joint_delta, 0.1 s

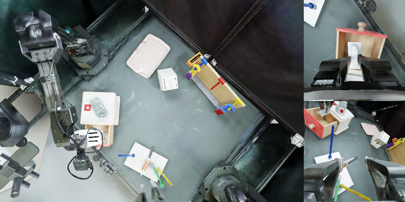R joints 62 -1 24 -62 83 82, -195 -155 225, 46 75 -48, 85 -23 47, 41. L joints -36 12 4 5 72 2, -224 131 137, 6 -7 -100, -76 65 -9, 13. Camera -29 -15 885, 11 10 -99, 69 -72 0

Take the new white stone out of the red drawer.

R467481465455482409501 L510467509498445530487
